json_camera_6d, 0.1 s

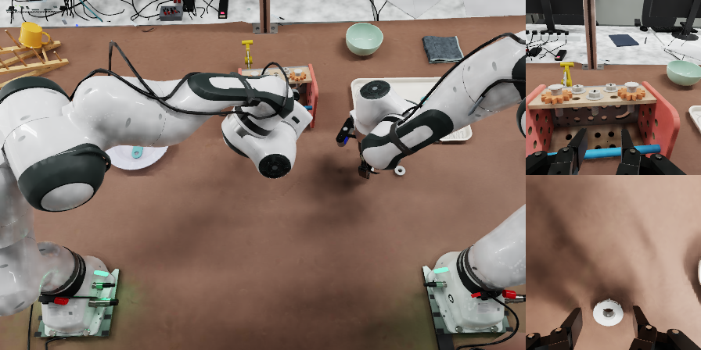R 338 -21 1151, 20 51 83, 48 -79 37, 58. L 58 -216 1061, 10 -57 82, 99 4 -9, 39. Camera 1049, -2 -44 -90
{"right": {"position": [0.338, -0.021, 1.151], "rotation": [-0.852, -0.326, 0.410, 0.482, -0.794, 0.371], "gripper": 0.058}, "left": {"position": [0.058, -0.216, 1.061], "rotation": [-0.019, -0.821, -0.571, 0.995, 0.041, -0.092], "gripper": 0.039}}

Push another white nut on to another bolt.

{"right": {"position": [0.339, -0.022, 1.151], "rotation": [-0.852, -0.323, 0.412, 0.482, -0.791, 0.376], "gripper": 0.018}, "left": {"position": [0.058, -0.216, 1.061], "rotation": [-0.019, -0.821, -0.571, 0.995, 0.041, -0.091], "gripper": 0.039}}
